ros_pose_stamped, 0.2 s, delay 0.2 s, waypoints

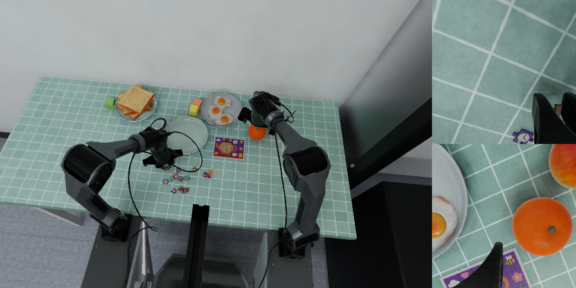R 404 -168 101, 23 -10 -97, -40 -92 0, 99. L 234 176 28, 0 0 -100, 39 -92 0, 17. Camera -153 -37 979, 46 3 -89, 9 -100 2
right_pose: {position: {x: 0.4038, y: -0.1677, z: 0.1008}, orientation: {x: 0.971, y: -0.201, z: 0.124, w: 0.026}}
right_gripper: {position: 0.0988}
left_pose: {position: {x: 0.2337, y: 0.1757, z: 0.0280}, orientation: {x: 0.980, y: 0.200, z: -0.001, w: 0.001}}
left_gripper: {position: 0.0173}

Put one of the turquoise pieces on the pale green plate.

right_pose: {position: {x: 0.4041, y: -0.1680, z: 0.1005}, orientation: {x: 0.971, y: -0.201, z: 0.124, w: 0.026}}
right_gripper: {position: 0.0998}
left_pose: {position: {x: 0.2327, y: 0.1775, z: 0.0146}, orientation: {x: 0.981, y: 0.196, z: -0.001, w: 0.004}}
left_gripper: {position: 0.0156}
